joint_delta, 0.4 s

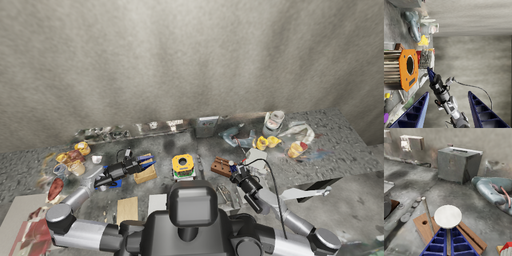R joints 37 -81 -13 -142 18 15 -7, 389 -266 157, 88 37 -29, 41 -91 7, 7. L joints -33 98 -47 -102 22 -56 -57, 390 180 275, 38 -93 0, 0 0 100, 56. Camera -106 -21 1155, 62 -2 -78, -5 -100 -1

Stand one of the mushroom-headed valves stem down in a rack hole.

R485503527507510504493493 L500500500500500500500501
